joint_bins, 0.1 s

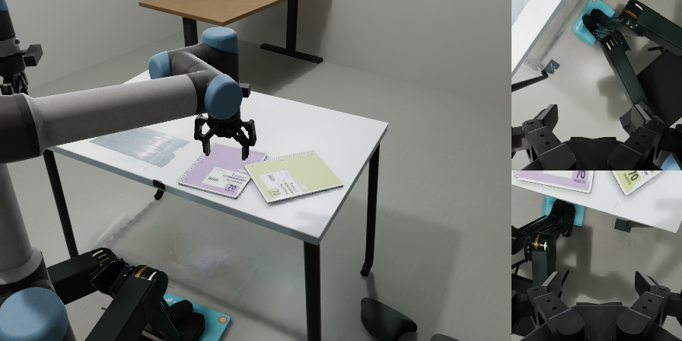R joints -198 -87 93 -96 -90 -42, 530 -282 259, 0 0 -100, 41 -91 0, 85. L joints -204 -116 109 -83 -91 19, 330 249 303, -1 -2 -100, -67 -74 2, 85. Camera -187 -901 877, 66 49 -58, 59 -81 0

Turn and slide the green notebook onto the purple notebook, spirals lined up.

129 143 113 129 128 97 255 128 128 128 128 128 128 255
